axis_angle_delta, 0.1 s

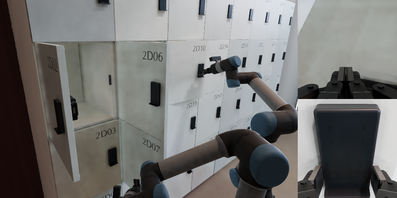R 540 -302 628, 91 -10 -40, -11 -99 0, 50. L 286 497 203, 60 -67 -43, 29 -32 90, 1. Camera -333 959 888, 73 -62 -30, -65 -76 0

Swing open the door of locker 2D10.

right position: -2.3 0.6 -0.1; rotation: -0.01 0.13 -0.99 4.5; gripper: 3.9
left position: 0.0 0.0 0.0; gripper: 0.0
